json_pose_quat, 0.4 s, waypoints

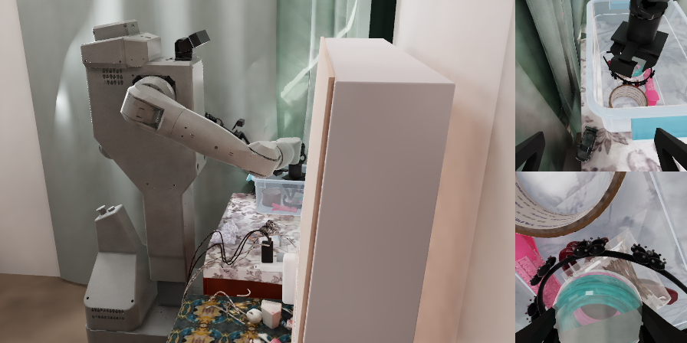R 496 190 61, 0 -1 -100, 54 84 -1, 57. L 278 289 226, 84 -6 -53, -8 -100 -1, 89. Camera 560 -1747 873, -11 93 -34, 99 12 0
{"right": {"position": [0.496, 0.190, 0.061], "rotation": [0.002, 0.281, 0.960, -0.004], "gripper": 0.057}, "left": {"position": [0.278, 0.289, 0.226], "rotation": [0.016, 0.874, -0.038, 0.483], "gripper": 0.089}}

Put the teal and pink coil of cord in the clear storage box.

{"right": {"position": [0.497, 0.194, 0.065], "rotation": [0.001, 0.276, 0.961, -0.001], "gripper": 0.082}, "left": {"position": [0.278, 0.289, 0.227], "rotation": [0.016, 0.874, -0.038, 0.484]}}
